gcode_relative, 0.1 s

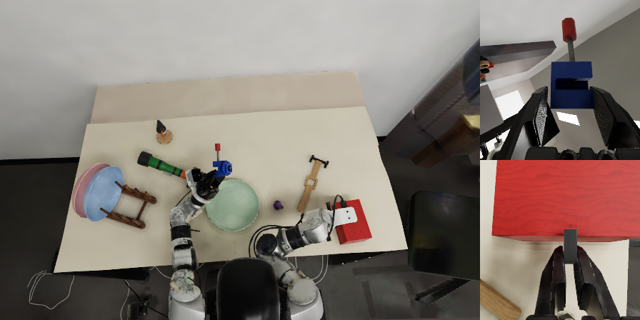R 242 -316 56, 7 -56 -82, -99 -12 -1, 8. L 367 67 227, 42 -56 71, -37 61 70, 41. Camera 29 24 1023, 43 -3 -90, -3 -100 1

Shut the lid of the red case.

T1 G91 G1 X1.4 Y0.0 Z1.0 A-0.2 B-0.4 C0.1 S6.2
T2 G91 G1 X0.0 Y0.0 Z0.0 A0.0 B0.0 C0.0 S0.0
